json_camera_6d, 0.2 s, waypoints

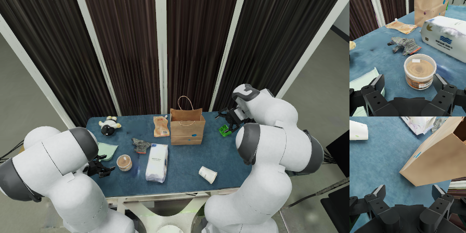R 278 51 1101, -59 49 64, -55 -82 12, 85. L -376 262 1049, 58 -11 81, 69 60 -41, 85. Camera 1090, 2 -63 -78
{"right": {"position": [0.278, 0.051, 1.101], "rotation": [-0.585, 0.281, -0.760, -0.554, -0.823, 0.122], "gripper": 0.085}, "left": {"position": [-0.376, 0.262, 1.049], "rotation": [0.437, -0.792, -0.426, 0.687, 0.600, -0.411], "gripper": 0.085}}

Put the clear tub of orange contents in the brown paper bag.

{"right": {"position": [0.283, 0.074, 1.107], "rotation": [-0.619, 0.210, -0.757, -0.471, -0.870, 0.144], "gripper": 0.085}, "left": {"position": [-0.370, 0.289, 1.055], "rotation": [0.357, -0.799, -0.484, 0.729, 0.562, -0.390], "gripper": 0.085}}
